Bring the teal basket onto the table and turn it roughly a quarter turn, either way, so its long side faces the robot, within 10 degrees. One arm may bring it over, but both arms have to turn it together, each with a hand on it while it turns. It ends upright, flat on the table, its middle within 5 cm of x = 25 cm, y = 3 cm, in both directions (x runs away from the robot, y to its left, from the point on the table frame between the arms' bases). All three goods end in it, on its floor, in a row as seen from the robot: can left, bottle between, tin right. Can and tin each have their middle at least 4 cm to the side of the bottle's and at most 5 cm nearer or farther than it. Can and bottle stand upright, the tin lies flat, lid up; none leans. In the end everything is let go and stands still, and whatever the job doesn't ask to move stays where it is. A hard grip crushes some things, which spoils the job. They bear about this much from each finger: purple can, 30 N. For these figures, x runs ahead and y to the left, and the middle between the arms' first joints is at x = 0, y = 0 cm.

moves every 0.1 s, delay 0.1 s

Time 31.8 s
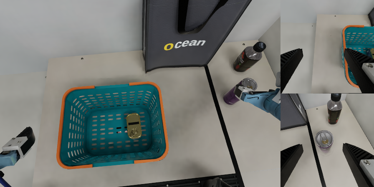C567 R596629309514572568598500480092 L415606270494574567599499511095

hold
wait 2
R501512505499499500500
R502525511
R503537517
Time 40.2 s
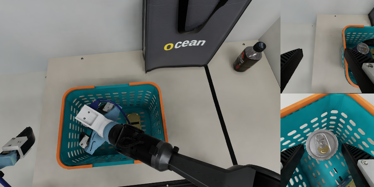C567 R456642284441572535551500586086 L415606270494574567599499511095

R560445495499508500509
R573456503499512499509
R582475514498517499506
R587488521498520499500
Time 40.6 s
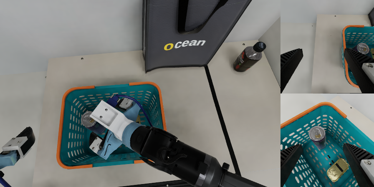C567 R474624282443571541557500582094 L415606270494574567599499511095

R588495525499521499500
R587495525499521499500
R587494524499521499500
R585494521499520500500
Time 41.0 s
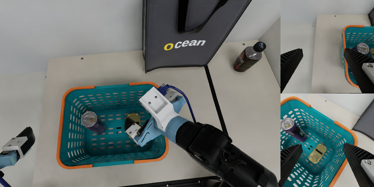C567 R503621291455571553576499566095 L415606270494574567599499511095

R584495521498520500500
R582496521498519500500
R580497524499518500500
R578498525499517501500
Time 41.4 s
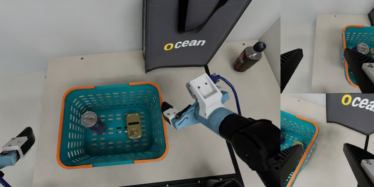C567 R536619301472572564591499542095 L415606270494574567599499511095

R575500529499517501500
R573500532499516501500
R571501538500516501500
R571500541501517501500
